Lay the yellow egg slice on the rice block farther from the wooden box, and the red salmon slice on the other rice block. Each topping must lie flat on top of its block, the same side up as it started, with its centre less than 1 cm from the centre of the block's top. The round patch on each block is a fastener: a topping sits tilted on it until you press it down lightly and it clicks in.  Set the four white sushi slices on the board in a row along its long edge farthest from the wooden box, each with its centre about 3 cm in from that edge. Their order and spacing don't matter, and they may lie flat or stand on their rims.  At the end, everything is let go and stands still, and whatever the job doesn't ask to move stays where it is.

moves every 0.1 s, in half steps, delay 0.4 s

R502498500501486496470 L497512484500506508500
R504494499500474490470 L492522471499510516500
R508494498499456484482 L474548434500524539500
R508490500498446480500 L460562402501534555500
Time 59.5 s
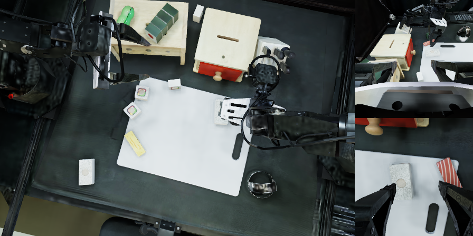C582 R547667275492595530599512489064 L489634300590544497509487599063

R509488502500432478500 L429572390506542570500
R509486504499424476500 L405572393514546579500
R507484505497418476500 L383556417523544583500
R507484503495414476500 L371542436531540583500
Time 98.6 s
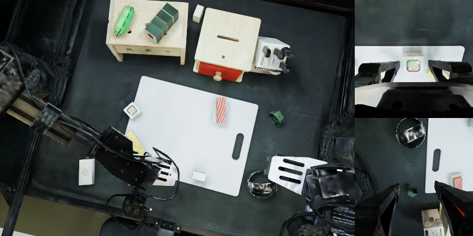C582 R560637242500600503403499524051 L485680241497600501597503474052

L397456505499420496500
L389480508500422498500
L400504510500436498500
L414516509499448496500
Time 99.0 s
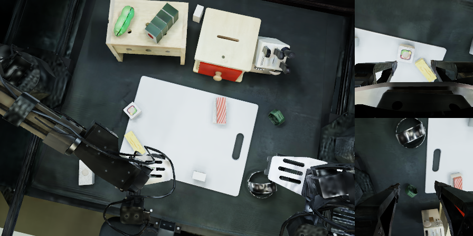C582 R560637242500600503403499524051 L479667242497600501600503504062

L448526506500472498500
L478530502500490498500
L496520501
L500510502
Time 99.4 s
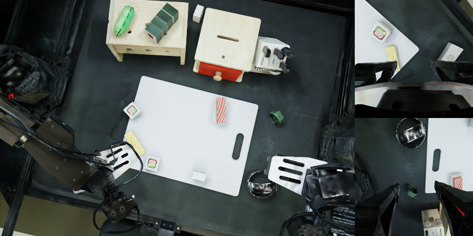C582 R560637242500600503403499524051 L460664244497600501587502549062

L500506502
L500506502
hold
L502504502
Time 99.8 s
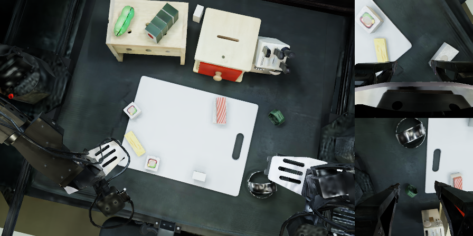C582 R560637242500600503403499524051 L456668244498600500582501557062

hold
hold
hold
hold
L513502505
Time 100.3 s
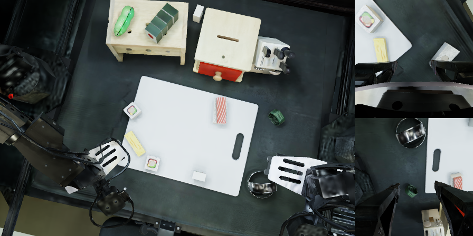C582 R560637242500600503403499524051 L456668244498600500582501557062

L525504513
L554512534
L581518549
L588524552498496498500
L583526546
L552530526
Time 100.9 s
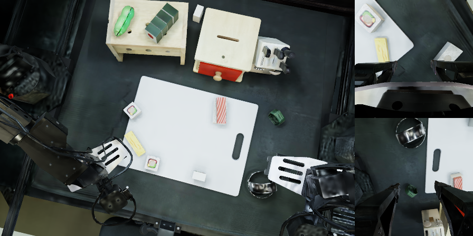C582 R560637242500600503403499524051 L457670246498600501583501556062

L529534511
L512530500
L506522499
L500518502
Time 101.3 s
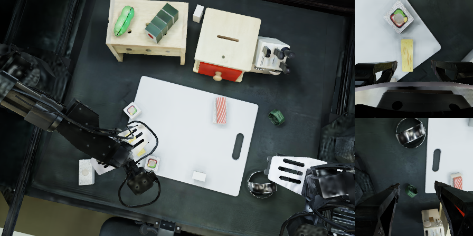C582 R560637242500600503403499524051 L470675255498600501582502557062

L498514502
L500508502
hold
hold
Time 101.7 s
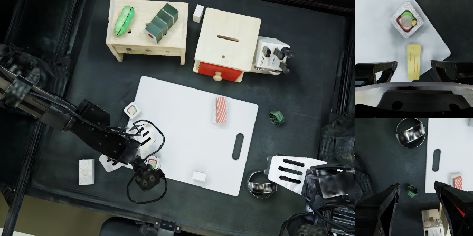C582 R560637242500600503403499524051 L473680255499600500582501558062

hold
hold
hold
hold
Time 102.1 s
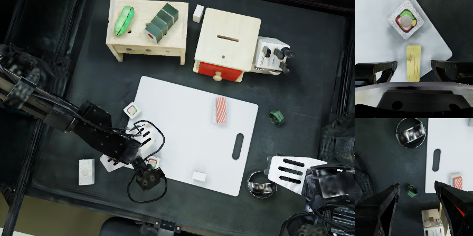C582 R560637242500600503403499524051 L473681255499600500582501558062

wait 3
L500498500498500500460
L500498500498500500460
L500498500500500500465
L500498498500500500484
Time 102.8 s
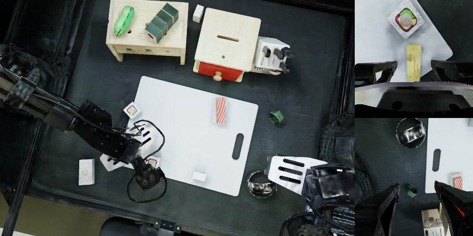C582 R560637242500600503403499524051 L473682255498600500582501557062

L500498498500500500490
L500498498500500500490
L500498498500500500490
hold
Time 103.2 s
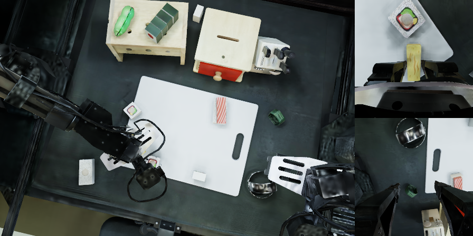C582 R560637242500600503403499524051 L473682255498600500582502557025

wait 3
L500480498
L498462498500502500490
L462442483498520498490
L423434471497536496490
L373446458498558498490
L344462454500572500490
L347476458500568500490
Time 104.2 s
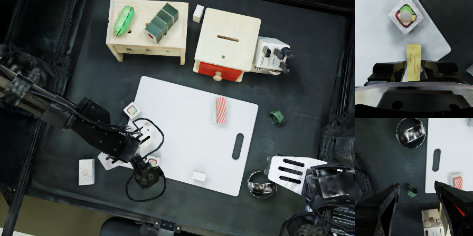C582 R560637242500600503403499524051 L471678256497600500583502556025

L358482463502556502490
L402496479502536502490
L439506490502520502490
L475508499
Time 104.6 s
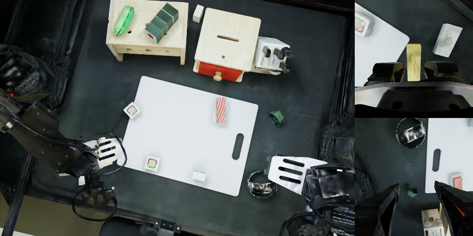C582 R560637242500600503403499524051 L451669248498600499597502525025

L490508500
L496506501
L498506502
L498506502
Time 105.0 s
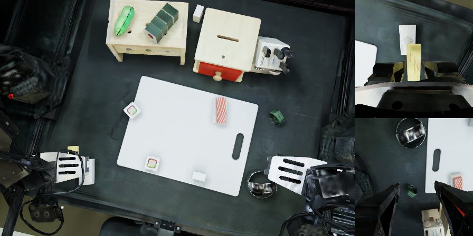C582 R560637242500600503403499524051 L434667243498600500600502503025

L498506502
L498504502
L498504502
hold
L506508491
L514512479
